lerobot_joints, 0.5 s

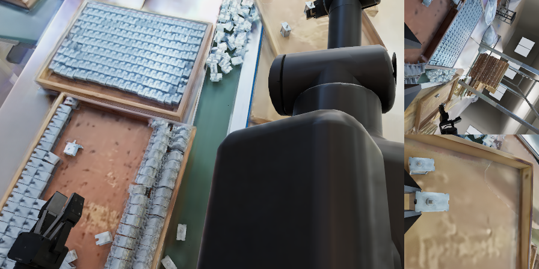R joints 20 -30 -90 -71 13 58 47, -78 -838 84, 27 -51 -82, -89 -46 -1, 21. L joints -90 47 -119 -103 99 -6 -37, 402 -26 270, -6 -99 -15, -87 -3 49, 45. Camera 124 32 830, 9 -41 -91, -98 -22 0
{"right_j1.pos": 19.7, "right_j2.pos": -29.7, "right_j3.pos": -90.5, "right_j4.pos": -71.4, "right_j5.pos": 12.8, "right_j6.pos": 57.8, "right_j7.pos": 46.5, "right_grip.pos": 19, "left_j1.pos": -89.9, "left_j2.pos": 46.9, "left_j3.pos": -119.4, "left_j4.pos": -103.0, "left_j5.pos": 98.5, "left_j6.pos": -5.8, "left_j7.pos": -36.8, "left_grip.pos": 42}

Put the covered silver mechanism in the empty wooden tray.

{"right_j1.pos": 19.0, "right_j2.pos": -29.5, "right_j3.pos": -90.4, "right_j4.pos": -69.0, "right_j5.pos": 12.8, "right_j6.pos": 55.3, "right_j7.pos": 45.5, "right_grip.pos": 0, "left_j1.pos": -91.9, "left_j2.pos": 49.0, "left_j3.pos": -120.1, "left_j4.pos": -106.4, "left_j5.pos": 99.3, "left_j6.pos": -3.0, "left_j7.pos": -30.8, "left_grip.pos": 43}
